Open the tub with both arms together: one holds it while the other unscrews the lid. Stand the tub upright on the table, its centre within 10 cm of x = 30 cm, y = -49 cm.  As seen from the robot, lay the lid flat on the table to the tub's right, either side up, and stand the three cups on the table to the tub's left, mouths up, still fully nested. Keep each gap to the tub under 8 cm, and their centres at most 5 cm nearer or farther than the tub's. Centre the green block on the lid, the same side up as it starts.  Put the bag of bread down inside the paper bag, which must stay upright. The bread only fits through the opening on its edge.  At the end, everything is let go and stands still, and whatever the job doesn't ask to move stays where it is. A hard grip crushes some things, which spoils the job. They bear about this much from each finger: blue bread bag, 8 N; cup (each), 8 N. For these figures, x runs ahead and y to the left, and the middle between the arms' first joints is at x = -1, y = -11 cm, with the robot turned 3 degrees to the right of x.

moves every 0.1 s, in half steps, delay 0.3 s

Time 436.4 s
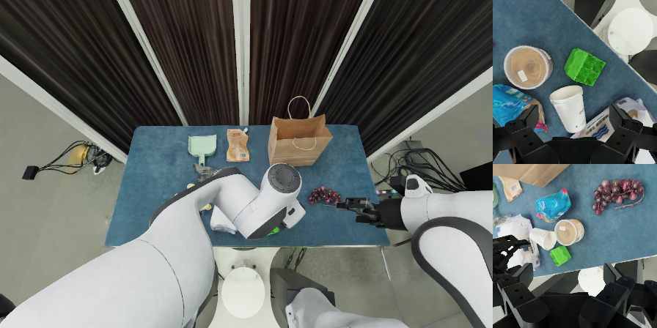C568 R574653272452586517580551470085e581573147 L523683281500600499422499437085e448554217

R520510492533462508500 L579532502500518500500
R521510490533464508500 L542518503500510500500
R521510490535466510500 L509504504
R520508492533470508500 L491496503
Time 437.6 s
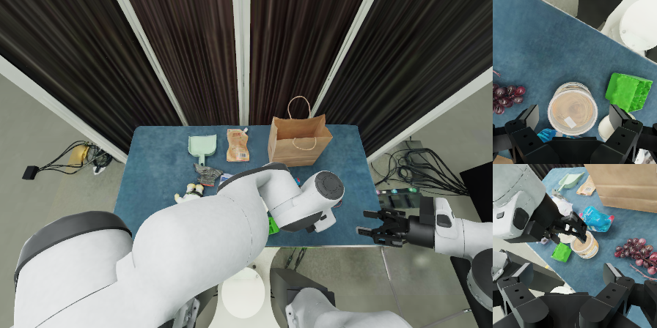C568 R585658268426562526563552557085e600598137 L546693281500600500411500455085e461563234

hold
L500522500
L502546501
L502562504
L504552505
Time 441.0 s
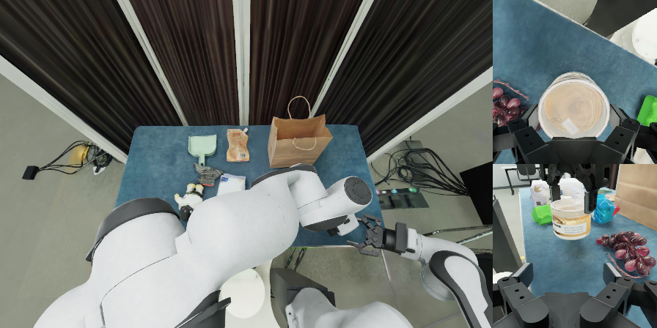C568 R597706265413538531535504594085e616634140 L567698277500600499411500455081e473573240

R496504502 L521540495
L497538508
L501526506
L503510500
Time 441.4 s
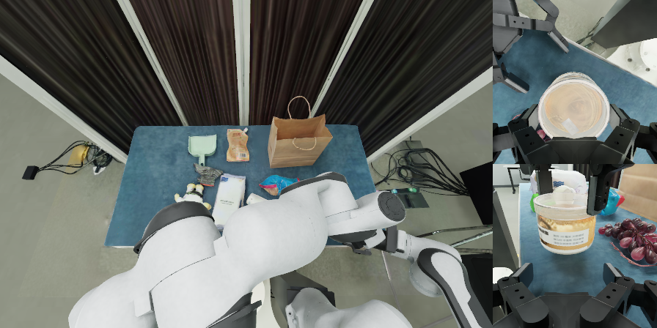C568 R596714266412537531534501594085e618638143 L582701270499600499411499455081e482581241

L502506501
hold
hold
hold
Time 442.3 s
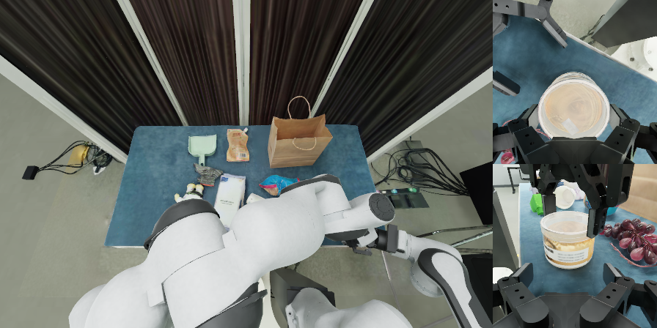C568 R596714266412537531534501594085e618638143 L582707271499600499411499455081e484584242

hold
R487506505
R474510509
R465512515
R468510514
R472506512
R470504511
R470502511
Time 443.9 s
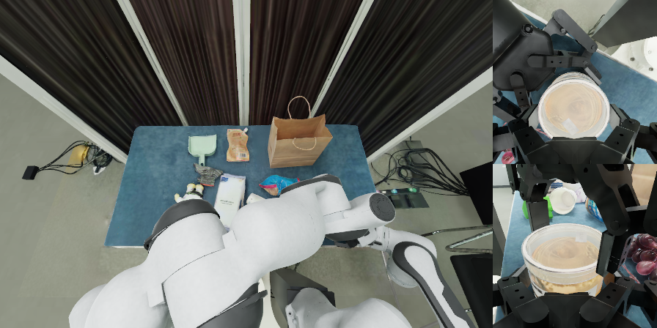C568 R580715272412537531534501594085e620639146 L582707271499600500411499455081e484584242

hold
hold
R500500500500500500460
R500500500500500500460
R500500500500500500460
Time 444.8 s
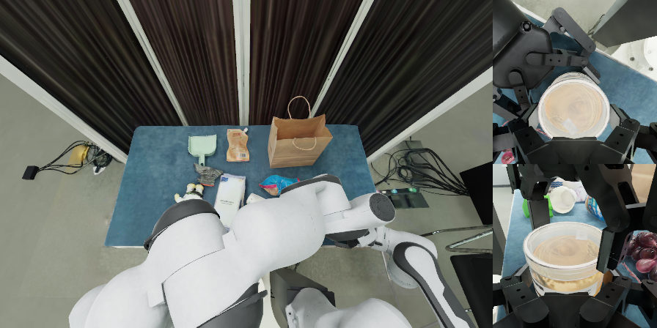C568 R580716271412537531534501594082e620639145 L582707271499600500411499455081e484584242

Re504490505 L501500498501434498490
Re504492505 L501500498501434498490
L501500498502436501490
L501500498500434500490
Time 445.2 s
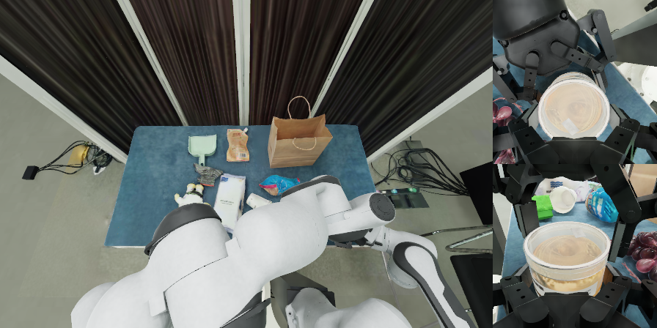C568 R580716271412537531534501594082e620638146 L582707271499600499437499422081e485583240

L501500498500434500490
L501500498500436500490
L501502498500436500490
L501502498500434500490
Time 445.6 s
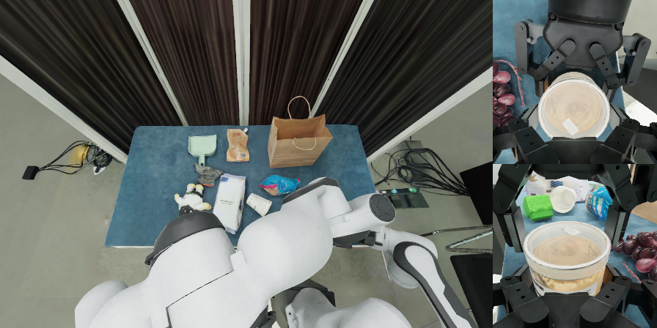C568 R580716271413537531534501594082e621637146 L582707271500600500483500401081e487582236

L501502498500434500490
L501500498500464500490
hold
L501496498
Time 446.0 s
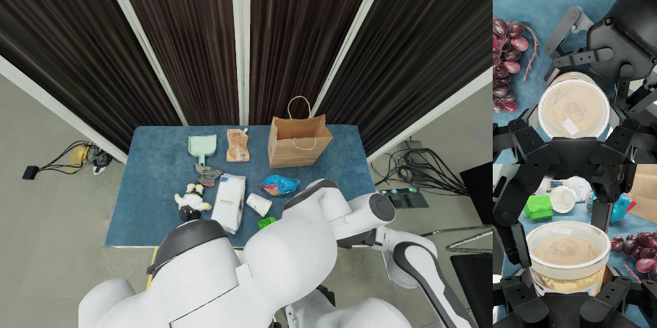C568 R580716271412537531534501594082e621637146 L582707271500600499534500406081e488582233

L501490498
L501486498
L501486498
L501494498
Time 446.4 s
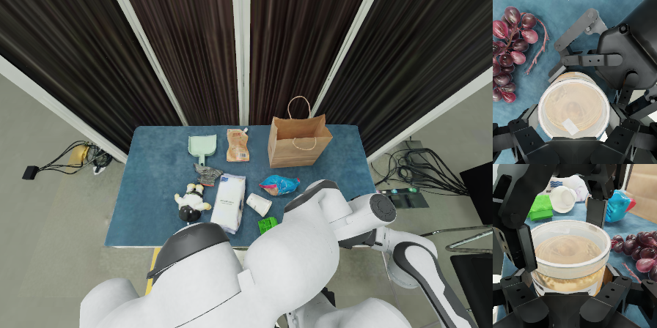C568 R580716271413537531534501594082e621637146 L582706271500600500543500410081e488582232

hold
hold
hold
hold
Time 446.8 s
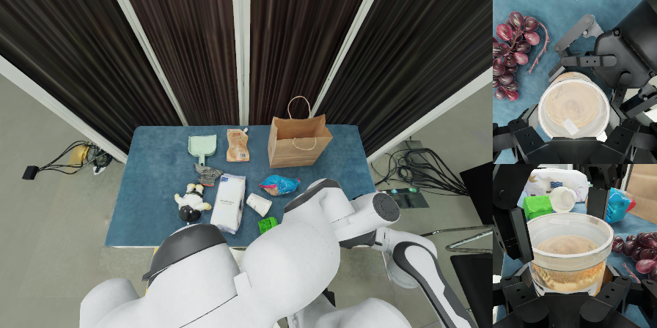C568 R580716271412537531534501594082e621637146 L582704271500600500543500410081e488581231

hold
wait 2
R500500500500500500514
hold
R519496494
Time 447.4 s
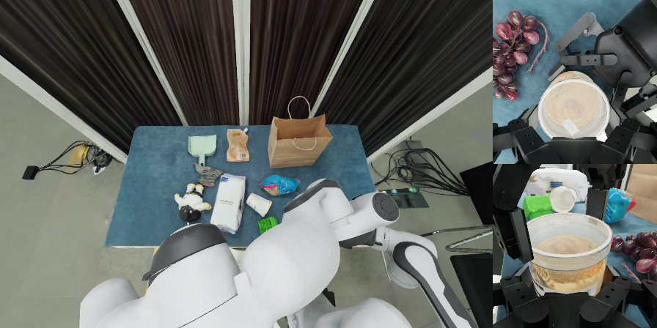C568 R580716271412537531534501594082e621637146 L582704271500600499542500409081e488581231

R539492486
R560484476
R567478474
R555440480
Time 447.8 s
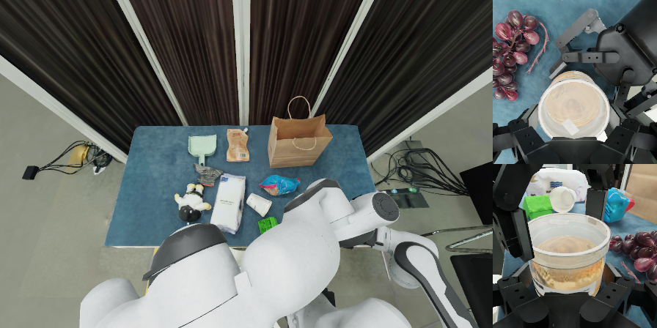C568 R583715271413537531534501594085e620637146 L582704271500600499542500409081e488581231

R542404485
R540396516499494494500e500474500 L507482500
R550410544498490489500e526482533 L514466500
R562460590496486488500 L557470498
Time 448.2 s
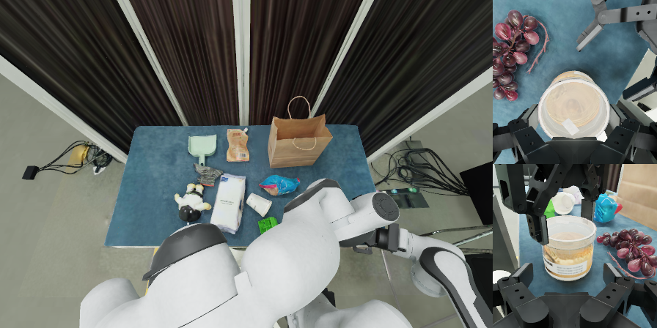C568 R595706267412537532534500594085e619633144 L582704271500600499542500409081e488581231

R568500609495482487500 L592488498
R574522615495480487500 L622510497
R575516609496480488500 L624514501
R575510596496482488500 L586534506
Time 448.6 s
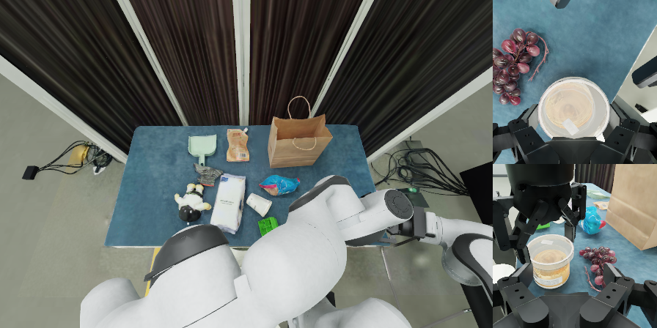C568 R606691278414545524527499596085e624628152 L589698271500600499542499409081e490584231

R569514590496482488500 L549560507
R552512573497486491500 L515576506
R542510556498490496500 L507564505
R522508520 L502536501
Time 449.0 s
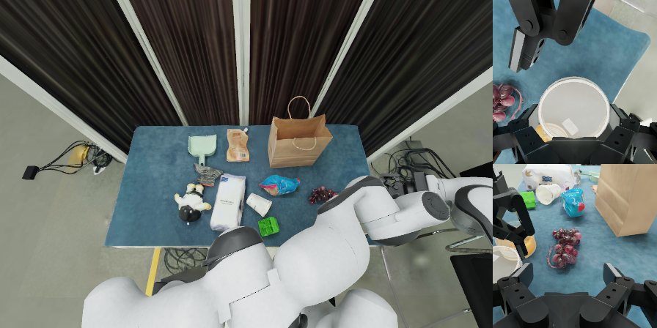C568 R621694300417554511513500599085e637628182 L610705270500600499542499409081e502604232

R512508501 L502528501
R499504494 L500520503
R500504497 L500514503
hold
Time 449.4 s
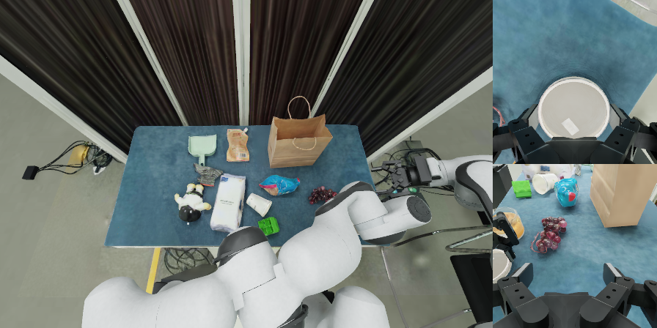C568 R627695310418557505506501600085e638629199 L611717270500600499542499409081e505613233

hold
hold
hold
hold
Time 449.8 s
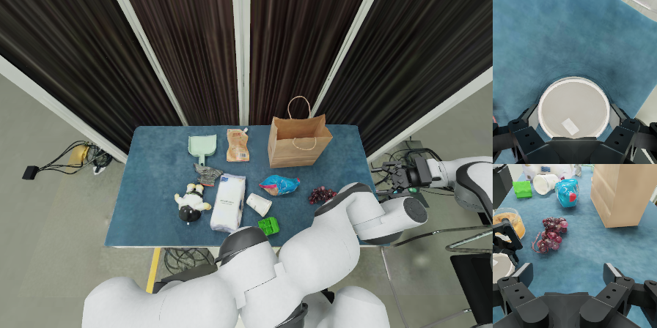C568 R627695310418557505506501600085e638629198 L611719271500600499542499409081e506615233

hold
hold
L500500500500500500514
hold
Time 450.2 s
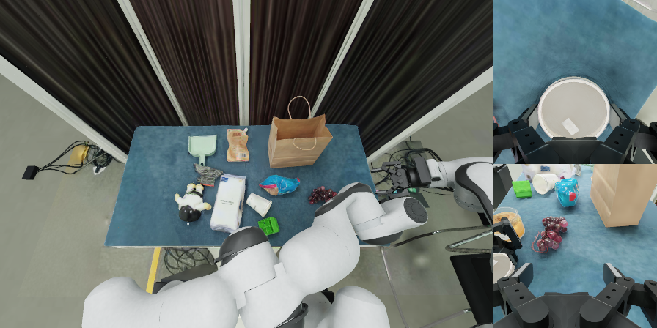C568 R627695310418557505507501600085e638629198 L611719271500600499542499409081e506615233

L500480500
L500460500
R480494501 L496424499
R461488500 L490404498
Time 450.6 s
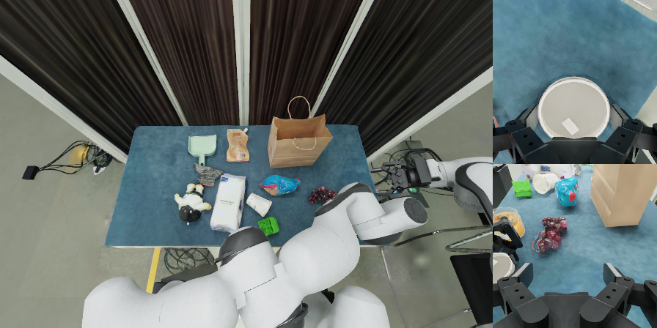C568 R627696310418557505507501600085e638629198 L612719271500600499542500409085e505614233

R431478501 L451414497503512507500
R416474498 L413434495505522511500
R396476498 L381470493506526512500
R386480499 L375486494506528512500
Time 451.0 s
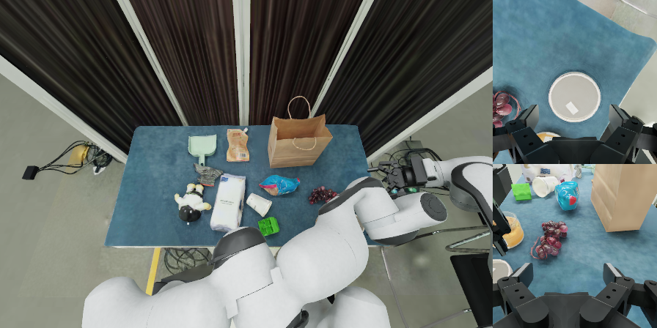C568 R622694310418556505506500600085e638629196 L611703271499600500541501409085e502605232

R382492498 L371496493505528513500
R384498499 L374492495505530513500
R388518500 L376488496505530513500
R391532499e500492514 L374490495504528515500
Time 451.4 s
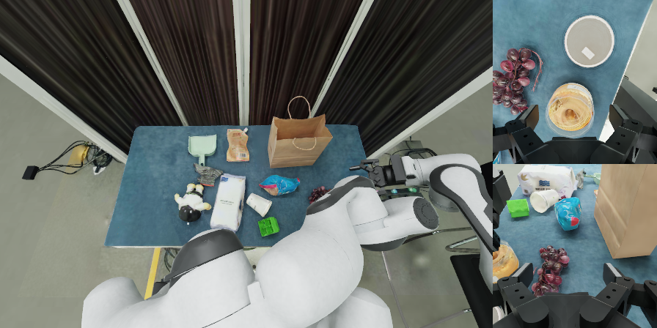C568 R599689310418556505506500600085e638626191 L587696270490599506521508403085e491584229

R400542501e501494523 L375492494502528514500
R411542501 L375490494502528514500
R437530503 L374488495501528516500
R456524501 L375490494502530518500
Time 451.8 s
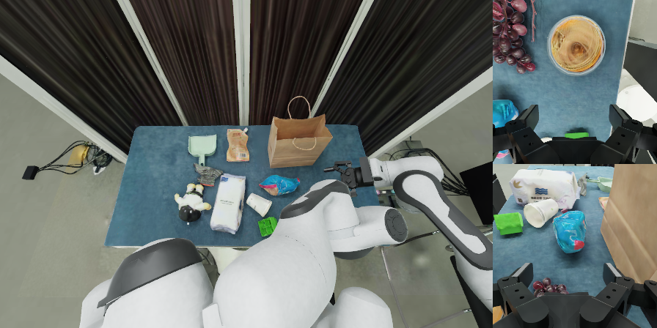C568 R575693310417556505506500600085e638626191 L561694270481597512498512401085e479570225

R484512501 L377490495502528518500
R497504500 L375490494500528517500
Re499484509 L374488495500528517500
Re499480509 L374488495499526519500
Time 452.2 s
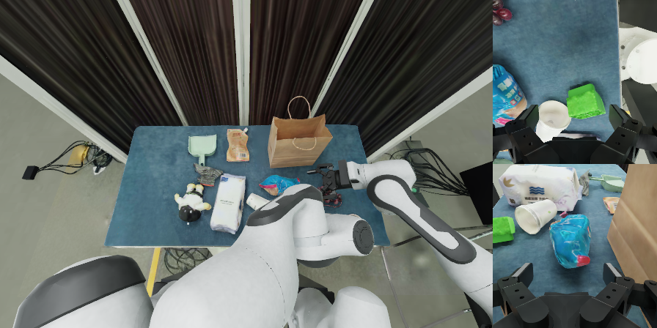C568 R562699310418557505506500600085e638627195 L535692269472594519475512404085e465561220

L383492494497524518500
L389492495497524518500
L406492498498520513500
L417492496498516513500
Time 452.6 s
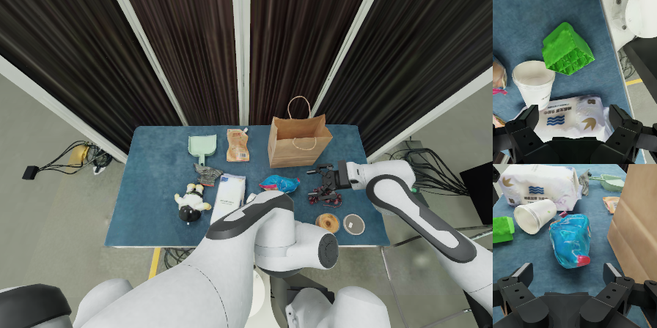C568 R562699310418557505507500600085e638625196 L509690268463589525455506411085e452555214

L455494498498510506500
L486498500
hold
hold
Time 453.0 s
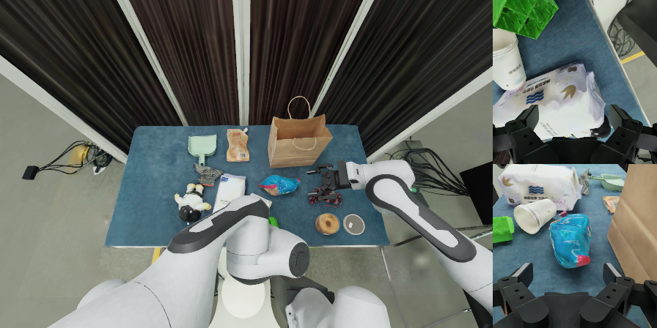C568 R562699310418557505507500600085e638625196 L491689268458586529443500418085e442552209

hold
hold
hold
R484512501499498504500
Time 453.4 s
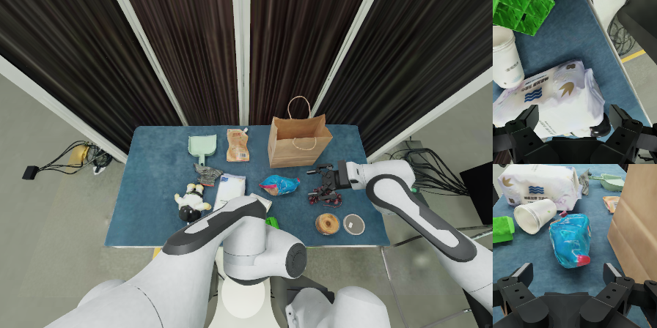C568 R562699310418557505507501600085e638625197 L491688268458586529443500418085e441552209

R471522504499498512500
R454534507502498518500
R450538509502500521500
R455532505500500517500e499532526
R464526506501500513500e498512530
R474518506501498506500
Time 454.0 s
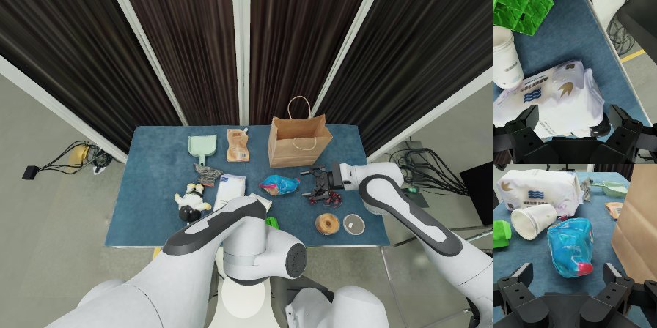C568 R555704311413549504505501600085e638631200 L491689268458586529442500418085e441552209

R476516503501498506500
R487510501
R497504500e500500500
Re502490501
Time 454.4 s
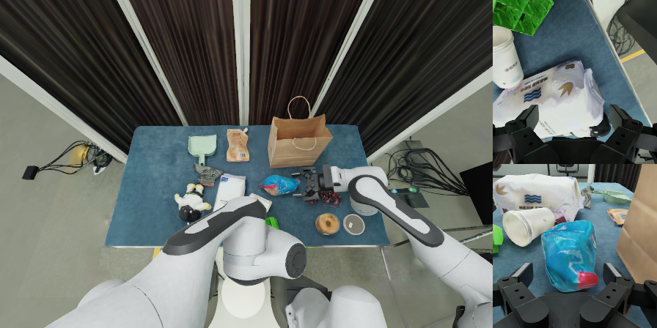C568 R547709311409542503504501600085e638635205 L491689268458586529443500418085e441552209

hold
hold
hold
hold
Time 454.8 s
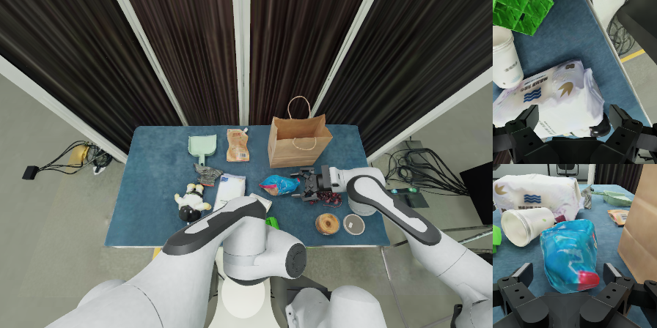C568 R547710312409541504504501600085e638636205 L491689268458586529443500418085e441552209

hold
hold
R500500500500500500472
R500500500500500500472
R500500500500500500476
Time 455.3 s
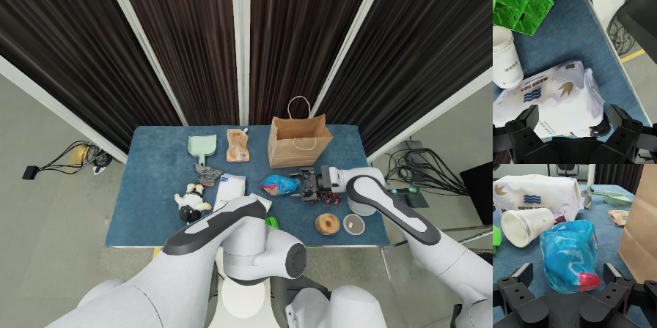C568 R546710312409540504504501600085e638636206 L491689268458586529443500418085e441552209

R500500500500500500485e500490503
R500500500500500500493e500490503
hold
R498490499499500492500
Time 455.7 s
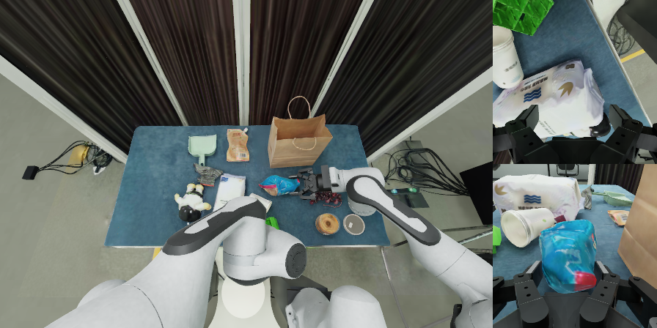C568 R546710312409540504504501600060e638636206 L491689268458586529443500418085e441552209

R497478500499500484500
R496458499499500470500
R493446500498500464500
R491444489496500456500
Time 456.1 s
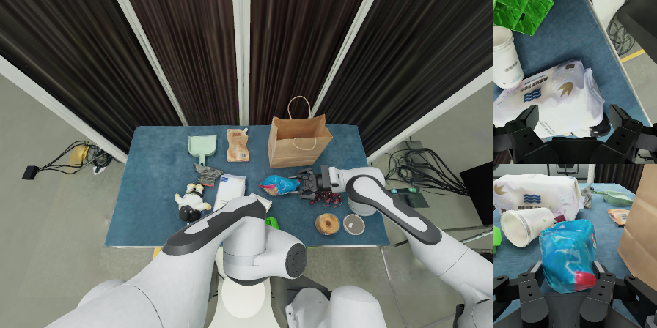C568 R546709311410543504505501600057e637632206 L491689268458586529442500418085e441552209

R491448482497502452500
R490452476498502447500
R489452473498500447500
R494450474498500447500
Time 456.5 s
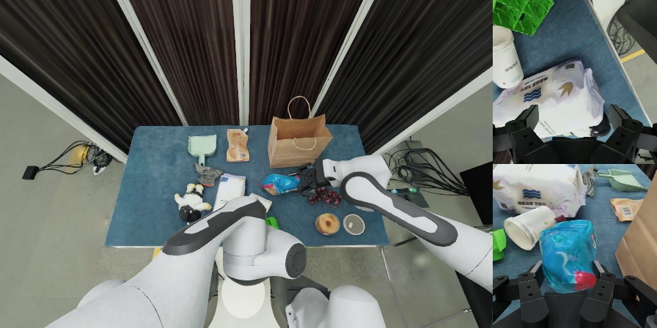C568 R545699311426567503504501600057e633609209 L491689268458586529442500418085e441552209

R500448476497502449500
R502436465498502454500
R503422461499500460500
R501402464497518473500e472468422
